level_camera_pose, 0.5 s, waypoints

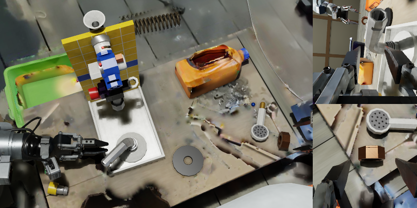R 368 920 285, -49 87 8, 14 -1 99, 65. L -132 882 247, 98 18 4, -17 97 -19, 34. Camera 984, 0 92 38, 100 0 0
R592730321451587508514499599065 L467721312598518504483597481034

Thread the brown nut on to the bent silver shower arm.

R588739322451587508516500599065 L467721312598518505483597481034
